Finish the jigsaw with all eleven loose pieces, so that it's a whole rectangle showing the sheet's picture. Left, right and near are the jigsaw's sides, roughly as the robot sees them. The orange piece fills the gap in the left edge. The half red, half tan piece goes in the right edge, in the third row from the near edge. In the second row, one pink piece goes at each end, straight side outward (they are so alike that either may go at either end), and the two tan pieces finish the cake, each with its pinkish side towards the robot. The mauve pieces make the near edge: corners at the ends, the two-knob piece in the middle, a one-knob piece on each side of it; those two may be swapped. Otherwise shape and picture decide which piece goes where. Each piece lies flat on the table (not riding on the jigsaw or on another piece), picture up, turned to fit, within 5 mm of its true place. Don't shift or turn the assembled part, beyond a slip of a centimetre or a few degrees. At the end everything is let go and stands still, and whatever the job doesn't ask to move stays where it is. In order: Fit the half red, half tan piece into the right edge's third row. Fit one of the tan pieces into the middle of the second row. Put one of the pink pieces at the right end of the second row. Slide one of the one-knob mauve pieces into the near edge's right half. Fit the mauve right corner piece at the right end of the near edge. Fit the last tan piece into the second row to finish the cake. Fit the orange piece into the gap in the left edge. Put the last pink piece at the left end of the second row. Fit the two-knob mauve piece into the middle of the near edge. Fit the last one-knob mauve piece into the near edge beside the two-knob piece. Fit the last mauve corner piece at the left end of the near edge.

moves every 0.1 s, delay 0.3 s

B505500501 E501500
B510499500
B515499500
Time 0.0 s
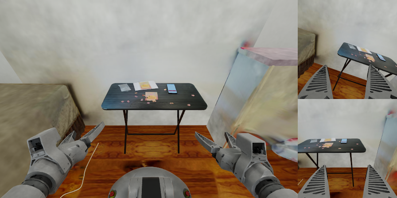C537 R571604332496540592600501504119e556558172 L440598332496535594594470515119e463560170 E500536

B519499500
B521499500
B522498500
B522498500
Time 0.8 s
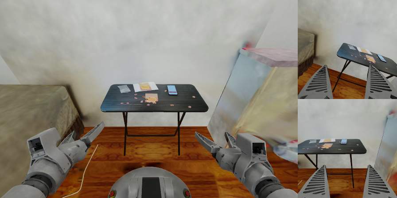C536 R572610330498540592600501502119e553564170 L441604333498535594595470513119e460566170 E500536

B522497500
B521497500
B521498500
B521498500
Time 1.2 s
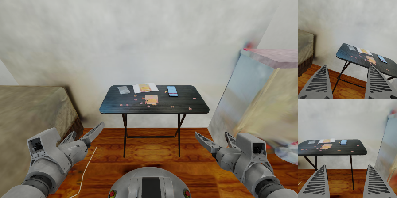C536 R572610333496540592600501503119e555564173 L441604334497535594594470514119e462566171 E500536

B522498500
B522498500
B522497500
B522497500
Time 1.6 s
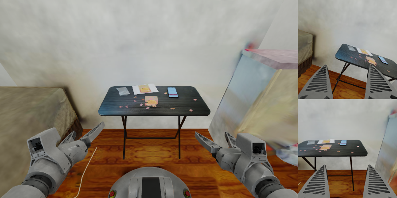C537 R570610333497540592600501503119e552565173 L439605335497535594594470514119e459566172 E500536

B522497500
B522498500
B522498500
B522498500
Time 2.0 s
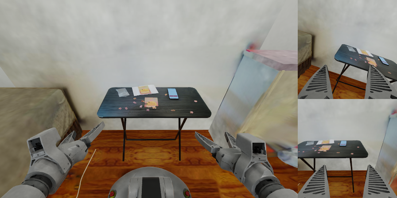C536 R570607333498540592600501502119e551561173 L439601336498535594595470513119e458563173 E500536

B522498500
B522498500
B522497500
B522497500
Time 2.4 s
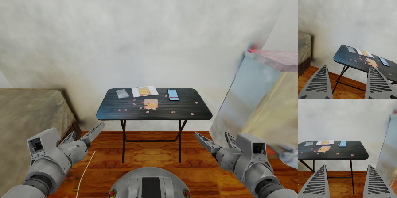C536 R569606333497540592600501503119e551561173 L438601335497535594594470514119e458563172 E500536

B522497500
B522497500
B522498500
B522498500
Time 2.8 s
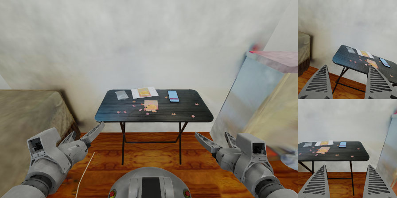C536 R571610334497540592600501503119e554564174 L441604336497535594594470514119e461566173 E500536

B522498500
B521498500
B521498500
B521498500
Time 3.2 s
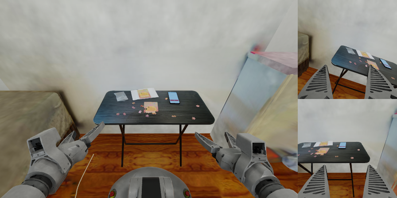C536 R570607334498540592600501502119e550561174 L439601337498535594595470513119e457563174 E500536

B522497500
B522497500
B522497500
B522497500
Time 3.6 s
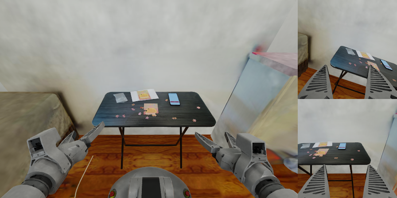C536 R570604334497540592600501503119e553559173 L439598335497535594594470514119e460560173 E500536

B522498500
B522498500
B522498500
B522498500
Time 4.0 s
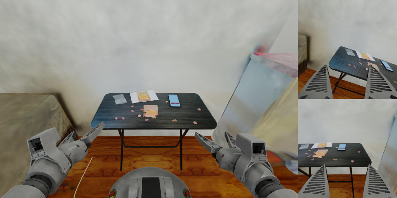C536 R568606333498540592600501501119e548561173 L437600337498535594595470513119e455562174 E500536

B522498500
B522497500
B522497500
B522497500
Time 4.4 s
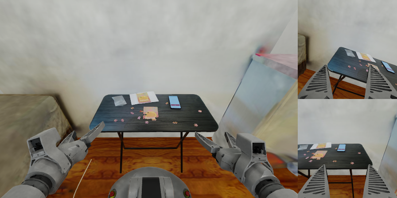C537 R570607333497540592600501503119e553562173 L439602335497535594594470514119e460563172 E500536

B522498500
B522498500
B522498500
B521498500
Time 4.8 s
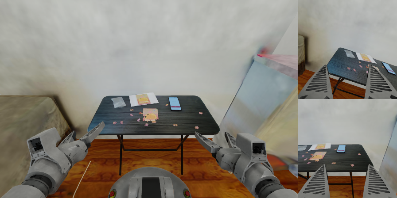C537 R566608331498540592600501502119e547563171 L435602334498535594595470513119e454564171 E500536

B521497500
B521497500
B522497500
B522498500
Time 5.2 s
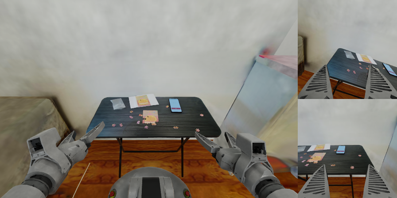C536 R568605334497540592600501503119e552560173 L437600335497535594594470514119e459561172 E500536

B522498500
B522498500
B522498500
B522498500
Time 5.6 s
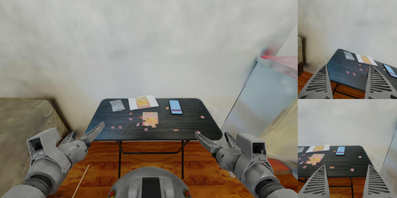C537 R569607333498540592600501502119e550562172 L438602335498535594595470513119e457564172 E500536

B522497500
B522497500
B522497500
B522497500
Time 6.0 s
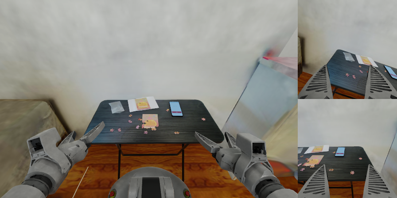C536 R568609336497540592600501502119e550563175 L437603338498535594594470514119e456565175 E500536

B522498500
B522498500
B522498500
B522498500
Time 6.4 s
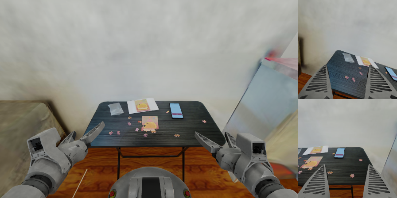C537 R572607332498540592600501502119e553561172 L441601335498535594595470513119e460563172 E500536

B522498500
B522497500
B522497500
B521497500
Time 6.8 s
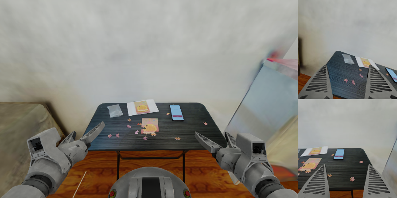C536 R567603331497540592600501503119e550558171 L436598333497535594594470514119e456560170 E500536

B521498500
B521498500
B522498500
B522498500
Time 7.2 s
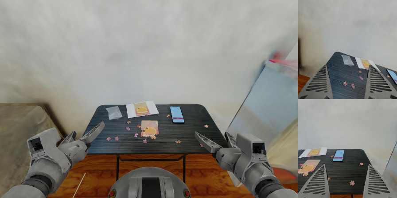C537 R565605335497540592600501502119e547559174 L434599337498535594594470514119e454561174 E500536

B522498500
B522497500
B522497500
B522497500
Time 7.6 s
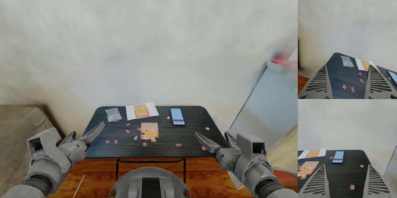C536 R569606335497540592600501503119e552560174 L438600336497535594594470514119e459562173 E500536

B522497500
B522498500
B522498501
B522498500
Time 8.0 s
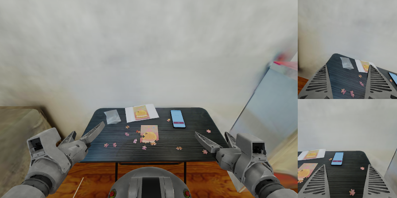C536 R569605332497540592600501503119e551560172 L438600334497535594594470514119e458562171 E500536

B522498500
B522498500
B517498500
B512498500
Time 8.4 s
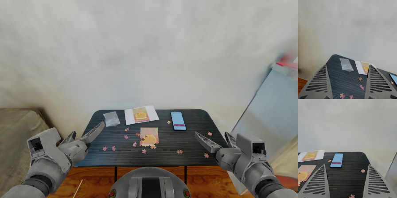C536 R570608334497540592600501502119e552563174 L439603336498535594594470513119e459564174 E500536

B507498500
hold
hold
hold
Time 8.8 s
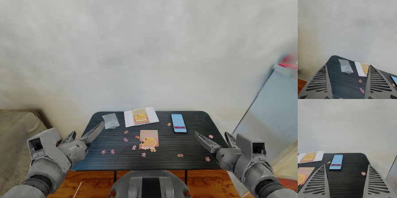C536 R569605336498540592600501502119e550559176 L438599339498535594595470513119e457561176 E500536

hold
R499501503500498498460 L501502503500502502460
R497503506499496496460 L502503505499503504460
R494506512498491491460 L505508511497508510460e456518509
R491507517497488487460 L506510516496513515460e440526517
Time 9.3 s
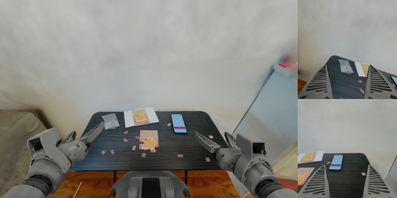C536 R569606333497539592600501503099e553562173 L438600334498535594595471513099e455564172 E500536

R488506520497485484460 L512509519496518517460
R488505520497483484484 L512509519496518517485
R489505520497481483500 L509510518496519518500
R490506519496481482500 L508510517496521519500
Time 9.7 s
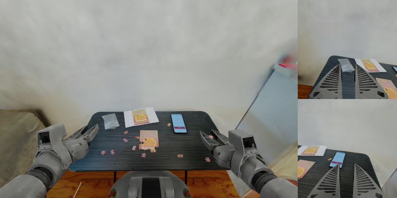C536 R565610338490545589597485519026e565571179 L440604339506540591599488499025e439570177 E500536

R490507517496480481500 L508510516496523521500
R491506517497478481500 L507510515497524523500
R492507516498476479500 L506510514498526524500
R492507515498475477500 L506511513498527525500
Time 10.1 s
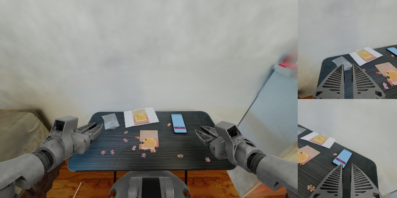C536 R560612344478553582583466545024e587580193 L444608345520549585595512471024e415574192 E500536

R491506514498473476500 L506510512499529526500
R492505515499472476500 L506509512500531527500e451447554
R493505514498470475500 L506510510500533528500e460442558
R493505512498469474500 L507512508499535529500
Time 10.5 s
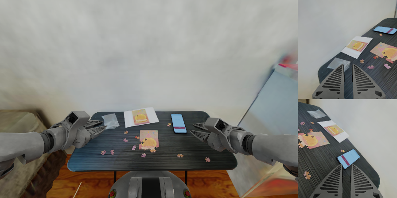C536 R556616349468565569549449571024e610577214 L447613350532561573568539438024e392562210 E500536

R493504512498468473500 L506512507498536530500
R492506510496467473500 L505509509498537530500
R495502512495465473500 L505509508497538530500
R502494520497465473500e484521573 L504508508496540530500e507472573
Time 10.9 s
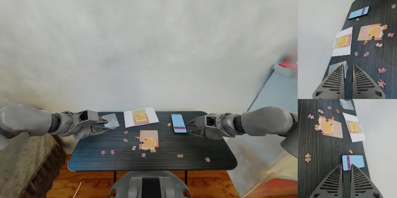C536 R551620352466579551496444583024e626563238 L450618352536576555514554417024e379541233 E500536

R493490522495458472500e468541586 L501500514496541529500
R485489523492450469500e469499612 L505493521494548531500e513529590
R484489524488443466500e464454634 L511490525490560535500e528487626
R490489524485437461500e452418650 L514490526485571541500e553446657
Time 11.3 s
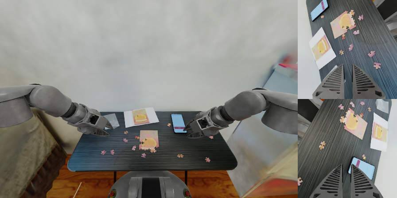C536 R550627349472591532457459580024e630554259 L451627349529590533464542417024e379528254 E500536

R500487524486439461500e449404642 L509487526486572541500e564425659
R514484524488443461500e447396631 L499483525487572543500e574410656
R530480525492452463500e456399607 L486478525490565542500e570405638
R544477528497463466500e466407581 L472475525494557541500e565403618
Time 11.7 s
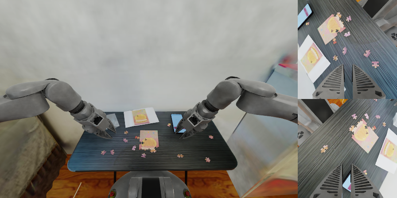C536 R537631349471595513432470567024e622556278 L458632349532593519446534423024e381535267 E500536

R549474531501474472500e476422555 L457472527498548540500e557404595
R540473532504485482500e486444531 L445470530502538536500e548411570
R515476526505495493500 L443470532504527530500e537424547
R501491508 L453469533506516521500e525443526
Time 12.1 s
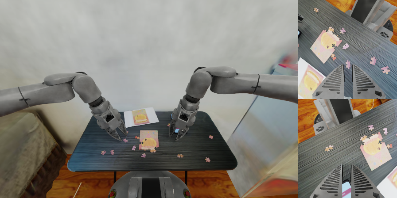C536 R540632349494600497407496537024e614543299 L469634347527596500420522444024e388530288 E500536

L476472530506507510500e512467510
L495486515504502503500
L499497504
hold
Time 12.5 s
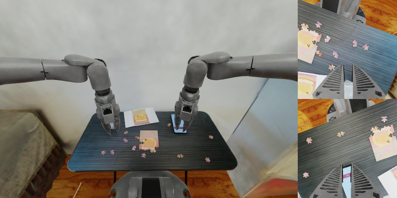C536 R543626356500600501405500532024e611533305 L455627354501600499406501465024e396514301 E500536

hold
hold
hold
hold
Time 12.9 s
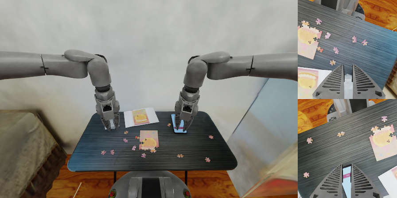C536 R543626355500600501406500533024e611533305 L455626355501600500406501465024e397512301 E500536

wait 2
R508497500500503500500 L508503499500493500496
R517494500500506501500 L515506499500486500500
R538498501500512501500 L535515496499471499500
R555502502500517500500e527491470 L551522495499457499500e532503528
